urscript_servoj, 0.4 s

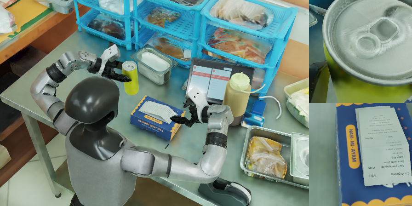R joints -55 -66 26 6 49 26 76, 288 -92 141, 2 88 -47, 100 -3 -2, 81. L joints -45 82 0 -17 -81 60 -25, 305 133 183, 58 -66 -48, -76 -65 -2, 52. Camera -474 -498 1119, 56 37 -74, 55 -83 0
servoj([-0.9652, -1.1435, 0.4527, 0.1093, 0.8485, 0.4599, 1.3242]) # right
rq_move(2) # right
servoj([-0.7897, 1.4390, -0.0006, -0.2985, -1.4224, 1.0479, -0.4346]) # left
rq_move(91) # left

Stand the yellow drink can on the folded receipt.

rq_move(0) # right
servoj([-1.1333, 1.1477, -0.2839, -0.3169, -1.5874, 1.1949, -0.0761]) # left
rq_move(219) # left
